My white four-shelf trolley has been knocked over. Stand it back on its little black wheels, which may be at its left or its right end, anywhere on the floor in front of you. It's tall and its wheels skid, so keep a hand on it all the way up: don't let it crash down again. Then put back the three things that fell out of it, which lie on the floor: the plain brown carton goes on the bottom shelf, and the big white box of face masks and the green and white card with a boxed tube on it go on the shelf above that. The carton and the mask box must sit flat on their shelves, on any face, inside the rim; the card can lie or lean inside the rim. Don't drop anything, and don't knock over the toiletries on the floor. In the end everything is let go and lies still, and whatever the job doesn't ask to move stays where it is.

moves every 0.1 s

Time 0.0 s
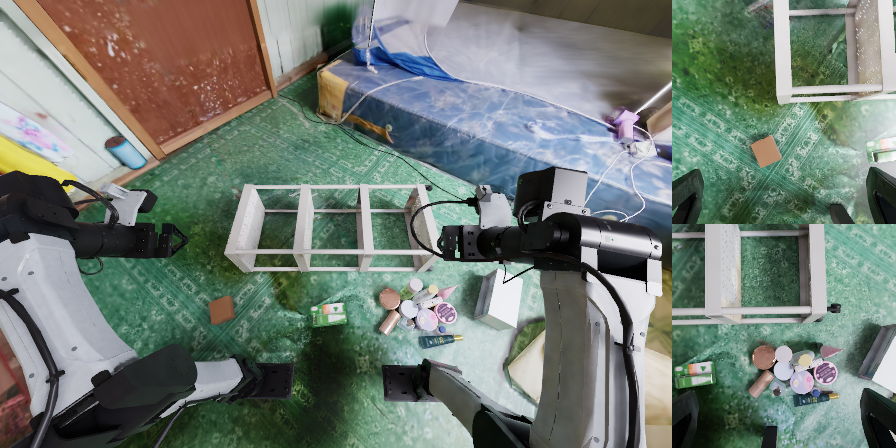C558 R570606301501589545600501497099 L403605306500589546600501497098

R490505501501497498482 L498510496501499500500
R481509503503495495482 L495520492501498499500
R470511504505492492492 L493529487502497499500
R466509502508492491500 L493529483505497500500
R469507501508494491500 L496526483506498500500
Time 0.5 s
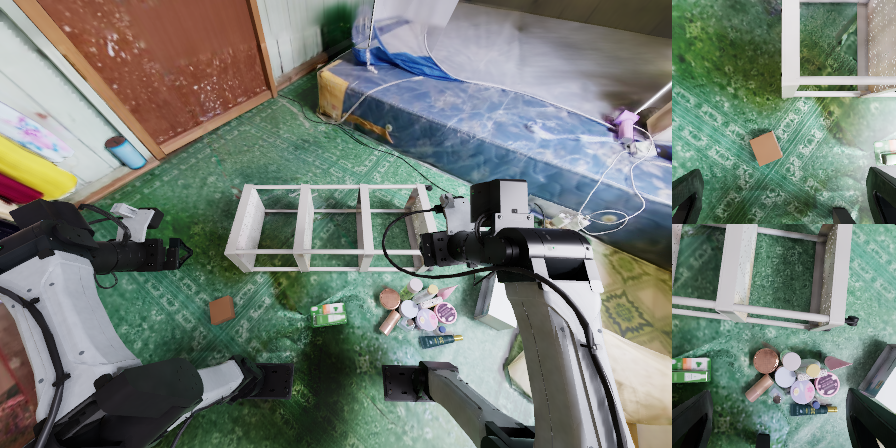C558 R558612303501588547599493511081 L400618302499589545600500502098

R471509501508495491500 L497526484506498499500
R470511503508496491500 L497528486507498499500
R469512503509495490500 L496532485507498499500
R481506502508498493500 L499521489505499499500
R482505502508499493500 L499520489506499500500
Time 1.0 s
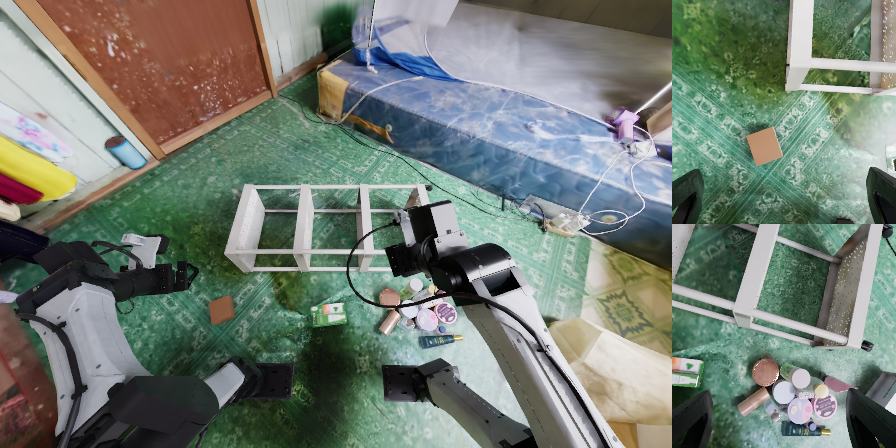C558 R544620305504585553595480524081 L397633296498587549600499506098

R477505504510497493500 L497523490507498501500
R469509504510495492500 L496530485507497500500
R480506502508498493500 L499521490505499499500
R480506503509498493500 L499521490506499499500
R475509506510497493500 L496523490507499501500
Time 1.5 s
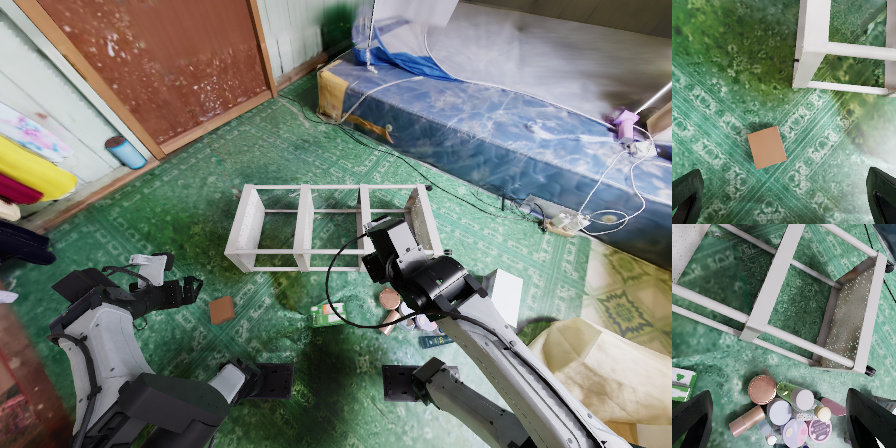C558 R531625306506578562589468532081 L395646291495585553599498511098

R468514505509495491500 L496531486507497500500
R479511505506497492500 L499522490506499500500
R479511505507497492500 L499521490506499500500
R474510506509496493500 L496523490507499501500
R466514504510494491500 L496530487507497501500
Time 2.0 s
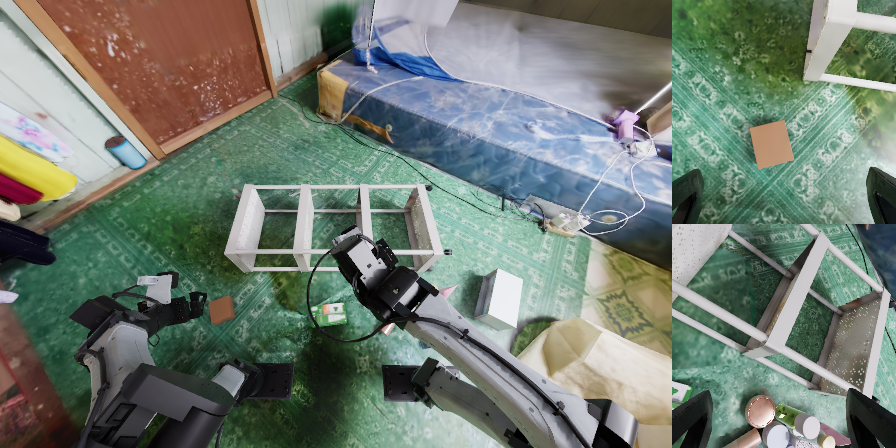C558 R518631307506572569582457538081 L392659285491582557599499517098

R477512503507496492500 L500523491506499500500
R478511503508496491500 L501525491505499499500
R474510505509495491500 L498529490506498499500
R466514504510493489500 L498536486506497499500
R477512503507495490500 L502527489505498498500
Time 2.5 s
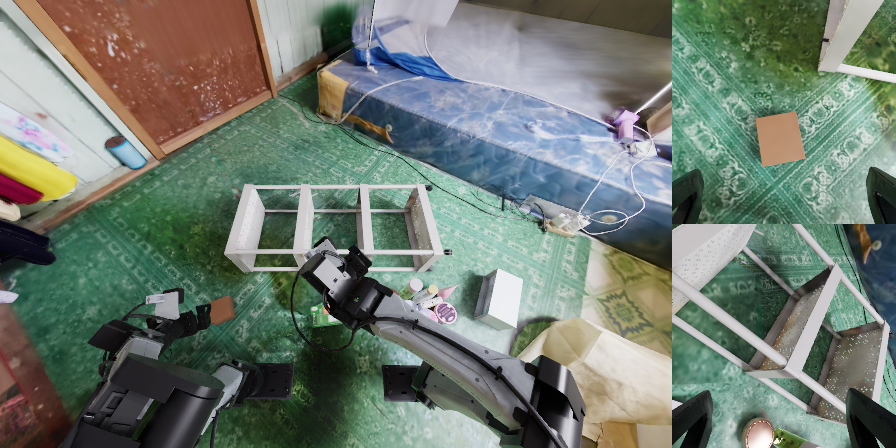C558 R505638308505565576572445542081 L390673279487579560597499522098

R477511502508495490500 L502526490505499498500
R473510503510494491500 L499527490507498500500
R466515502510492489500 L500535487507497500500
R477513501507495489500 L505527490505498498500
R477512501508495489500 L506525491505498498500
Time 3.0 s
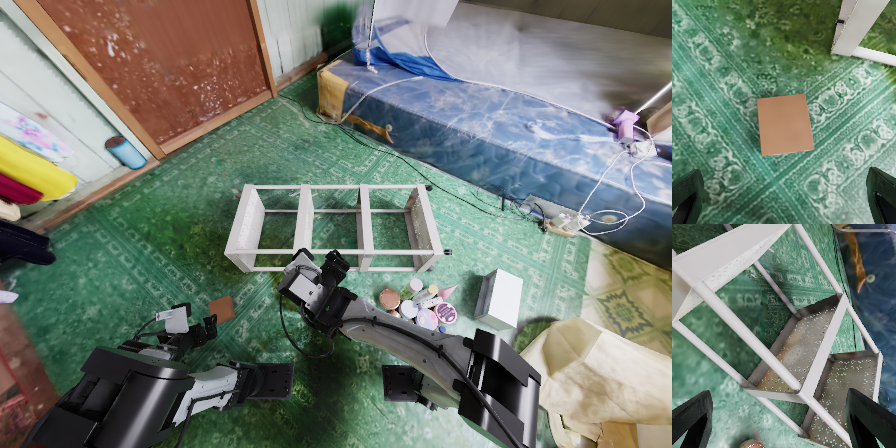C558 R493645308504558582561434544081 L389686274483576563596499528098

R471510503510494491500 L502526491506497501500
R464513502510492490500 L504533488506496500500
R475511501508494490500 L508525492505498498500
R474508501508494490500 L509519495504498499500
R468506502510493491500 L506515497505498502500
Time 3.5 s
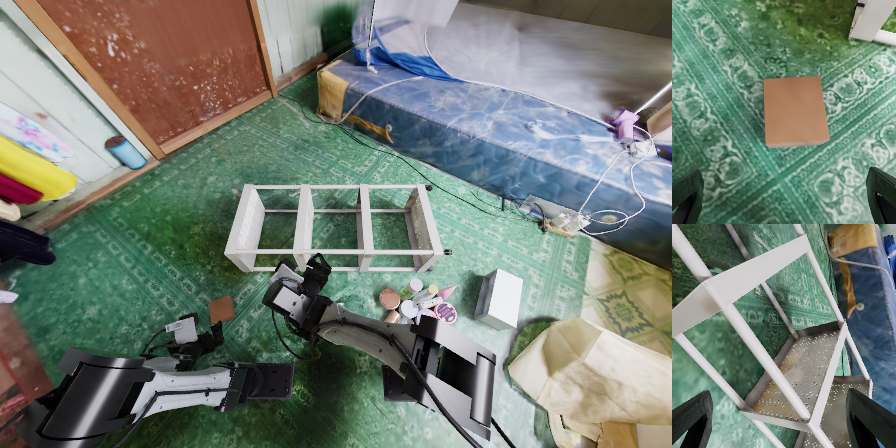C558 R481653309501549587549424543081 L389697270477573564594502533098

R461510501511492490500 L508519495504497500500
R468505502509494491500 L510515497504498498500
R468502503509494492500 L509510499503498499500
R462500504511494493500 L507508501503498500500
R456505502512492492500 L508510501503497499500
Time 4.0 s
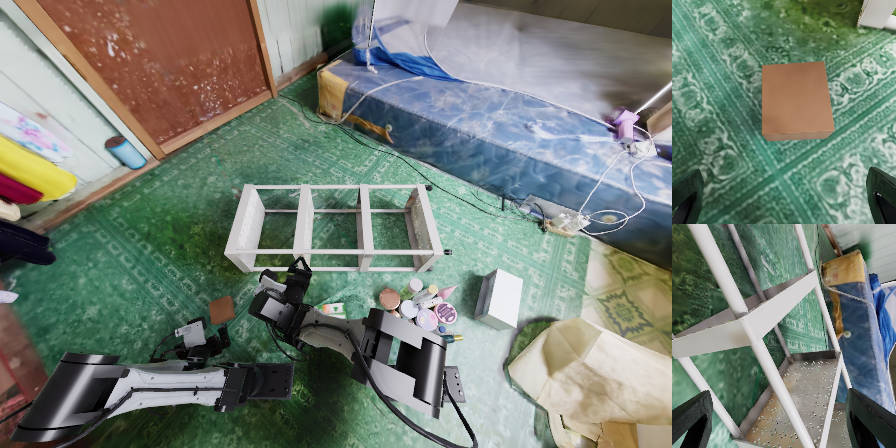C558 R467660309495540591537416539081 L391703269472571565593504535098

R467505500509494491500 L508508501503497498500
R469506501508494490500 L507507502503497497500
R463504503510493492500 L504506504502498498500
R456507502511492491500 L505507504502498497500
R467508500508493490500 L505506504502498497500
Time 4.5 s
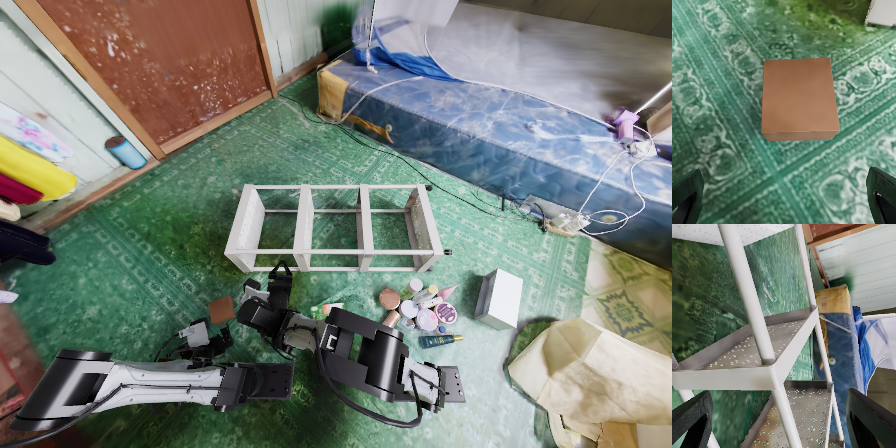C558 R455665309490532594525409534081 L391706269470570565592505538098

R467509501509494489500 L504507507501498497500
R463506503510493491500 L502509511501499497500
R457510503511492491500 L500511512501499497500
R467510500508493490500 L498509509501498497500
R469510504507494490500 L497505506501498498500
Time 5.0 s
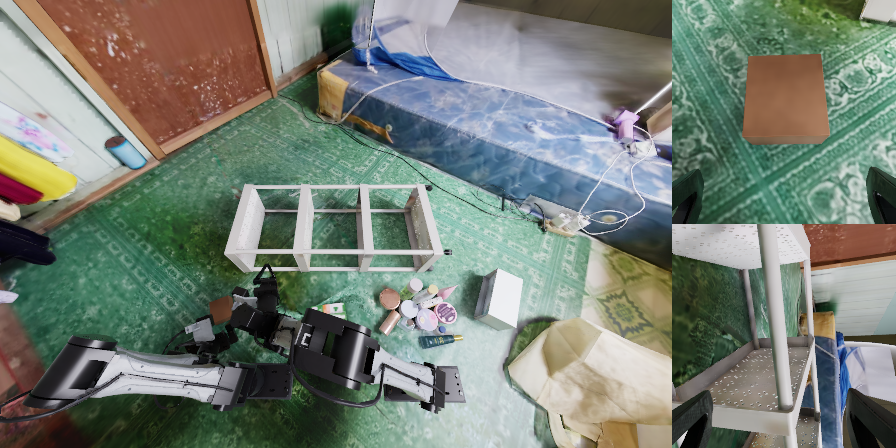C558 R441674310483524596509404525081 L393709272471571565592503538098

R468506508508494493500 L495501504
R467505510508494495500 L495500503
R474507508506494494500 L496500503
R480505510504495495500 L496500503
R484500512502497498500 L496500503
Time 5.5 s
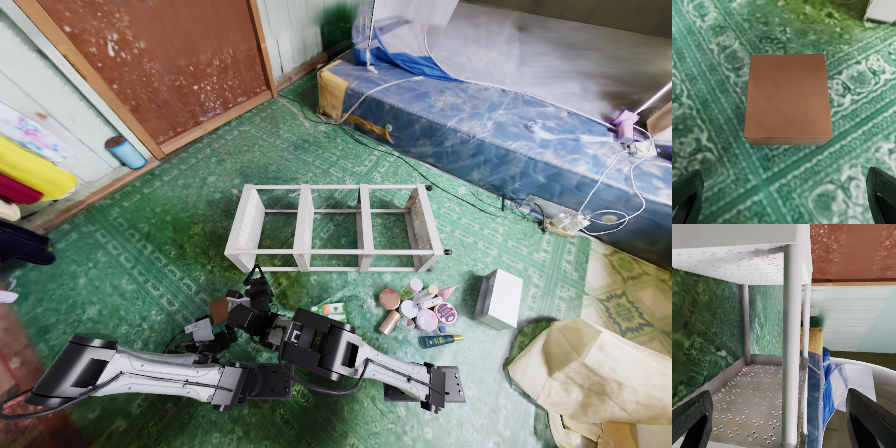C558 R433678312479519596500402519081 L392710272471571564592502539098

R486497514 L497499503
R489496515 L499499502
R492499516501499501500
R493502515
R493502514
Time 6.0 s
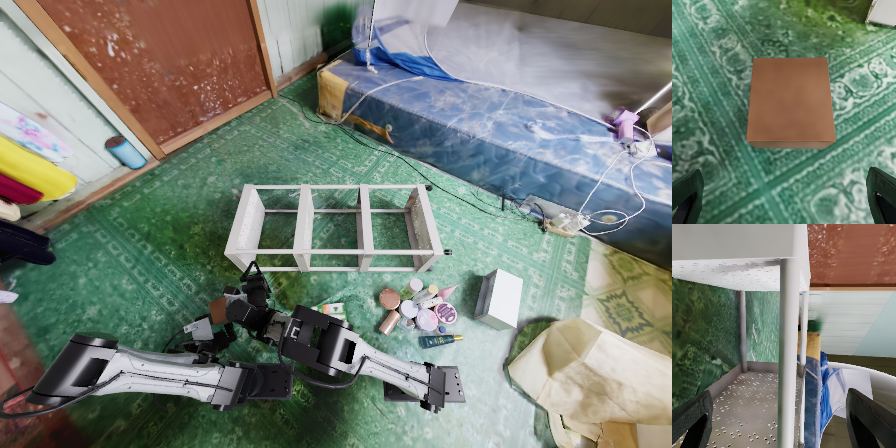C558 R429678316477518596499402518081 L392710273471571564592502540098

R493501514
R494499512
R495498510
R496498508
R496499506
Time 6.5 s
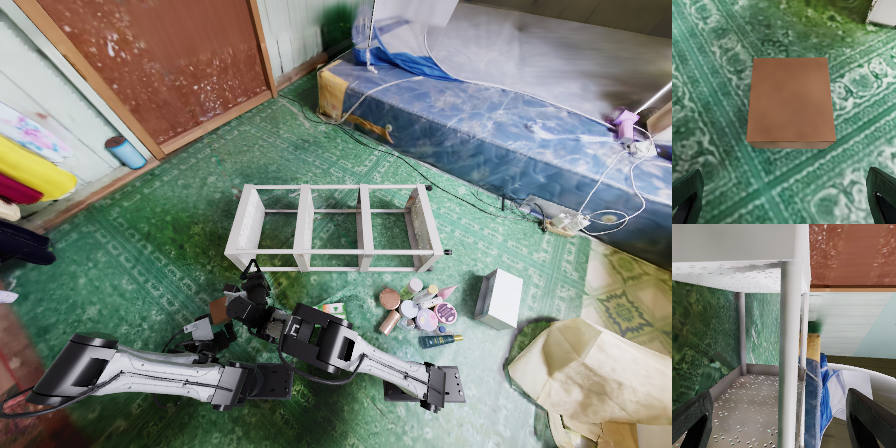C558 R429678318477517596499402518081 L392710273471571564592502540098

R496499506
R496499506
R498499506
R499500504
R499500502
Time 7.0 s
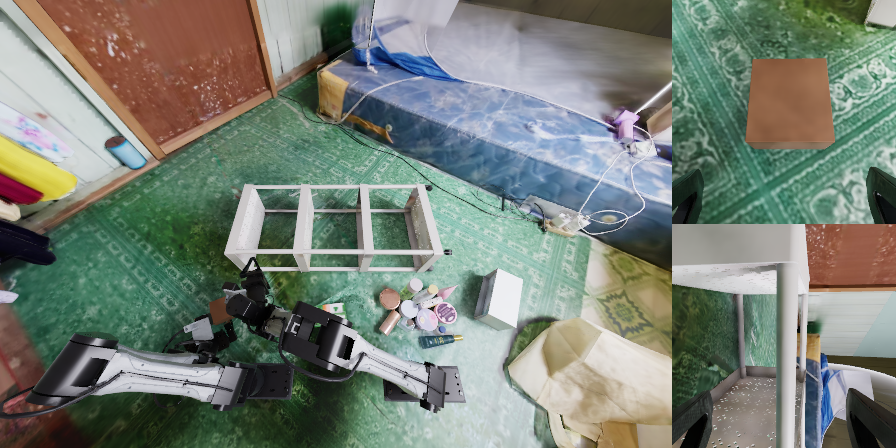C558 R428678319477517596500402518081 L392710273471570565592502539098

hold
hold
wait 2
R499499510
R497499520501499500500
R496500533
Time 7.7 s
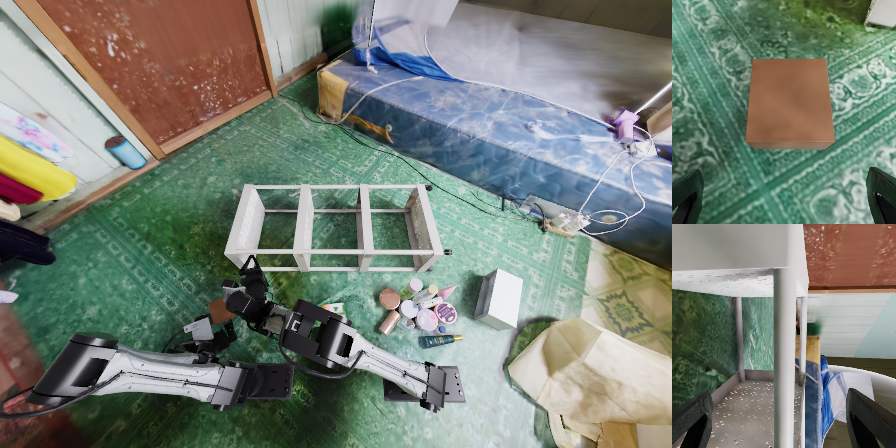C558 R427678323476516596501401517081 L392710273471570565592502539098

R495502540
R494504536
R492504529
R493502514500498499460
R494500504500498499460
